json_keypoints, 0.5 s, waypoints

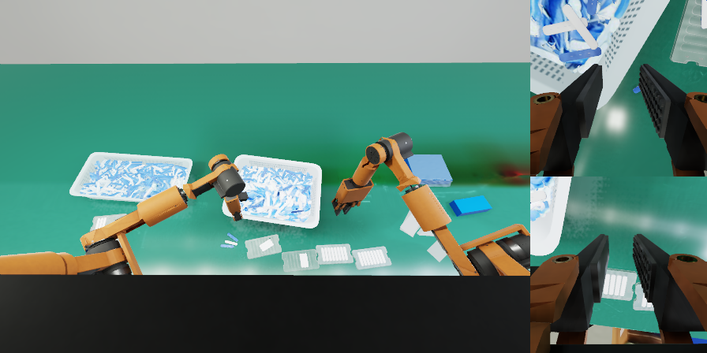R 430 -263 134, 0 0 -100, 19 -98 0, 21. L 433 106 107, 3 -3 -100, -93 -35 -2, 32. Base. Camera 60 0 944, 53 0 -85, 0 -100 0
{"right": {"points": [430.6, -263.1, 254.2, 426.5, -242.8, 134.2, 434.3, -283.0, 134.2]}, "left": {"points": [428.8, 110.0, 226.5, 408.3, 97.0, 106.1, 456.8, 115.4, 107.1]}, "base": [0.0, 0.0, 0.000]}

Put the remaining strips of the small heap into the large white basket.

{"right": {"points": [430.6, -263.0, 254.1, 426.4, -242.2, 134.2, 434.5, -283.7, 134.1]}, "left": {"points": [402.9, 114.6, 223.2, 377.4, 104.9, 102.7, 434.4, 118.2, 103.8]}}
